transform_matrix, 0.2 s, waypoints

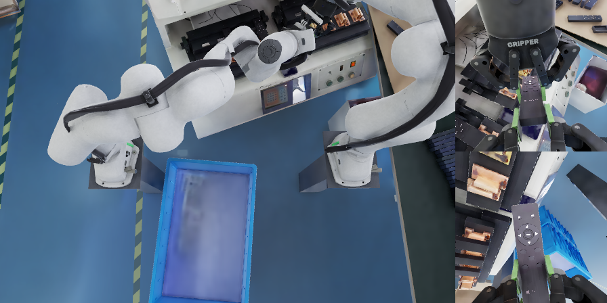R 403 -291 176, -30 25 -92, -64 -77 0, 35. L 369 -262 211, 56 -47 -69, -64 -77 0, 35. Camera -307 12 1258, 23 1 -97, 0 -100 -1
right matrix: 0.708 -0.639 -0.301 0.403 -0.589 -0.770 0.248 -0.291 -0.390 0.002 -0.921 0.176; gripper: 0.035
left matrix: 0.527 -0.640 0.559 0.369 -0.438 -0.768 -0.466 -0.262 0.728 0.001 -0.685 0.211; gripper: 0.035

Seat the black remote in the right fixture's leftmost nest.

right matrix: 0.708 -0.639 -0.301 0.403 -0.588 -0.769 0.249 -0.290 -0.391 0.000 -0.920 0.176; gripper: 0.000
left matrix: 0.525 -0.642 0.558 0.368 -0.439 -0.766 -0.469 -0.263 0.729 0.002 -0.684 0.212; gripper: 0.000
